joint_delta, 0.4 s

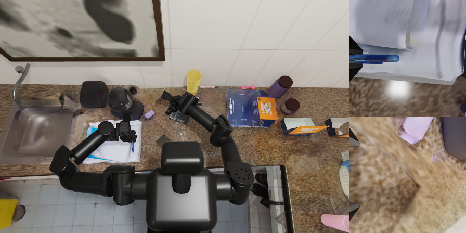R joints -58 -3 66 -57 -23 52 33, 547 83 23, 19 47 -86, 92 -38 -1, 73. L joints -23 77 -42 -119 148 46 75, 288 306 84, -1 -1 -100, 10 -100 0, 11. Camera -26 14 1255, 38 2 -92, 1 -100 -1

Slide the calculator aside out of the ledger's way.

R493498520514482487491499 L494501495500500499499489
